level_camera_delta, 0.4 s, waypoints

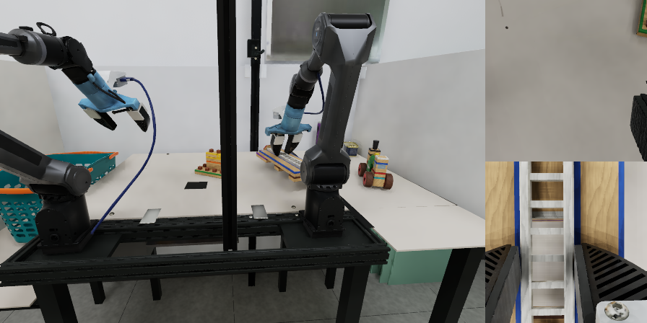R 143 226 823, -13 91 39, 94 -1 35, 31. L -339 117 700, 15 74 65, 98 -1 -21, 95. Camera 318, 0 31 95, 100 0 0

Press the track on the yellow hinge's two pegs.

R373437513505441501469 L608553540547535489501
